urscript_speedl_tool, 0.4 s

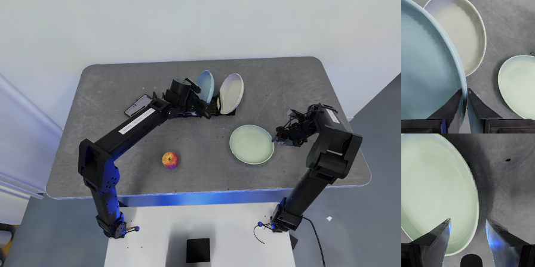R 318 830 427, -51 86 7, 86 51 -5, 37. L 12 687 522, 62 61 50, 67 -7 -74, 5. Camera 889, -1 87 49, 100 1 0

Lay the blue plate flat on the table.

speedl(in_tool([0.000, -0.123, -0.023, -0.39, 0.52, 0.25]), a=5) # right
rq_move(147) # right
speedl(in_tool([-0.081, 0.044, -0.044, 0.05, -0.30, 0.56]), a=5) # left
rq_move(255) # left
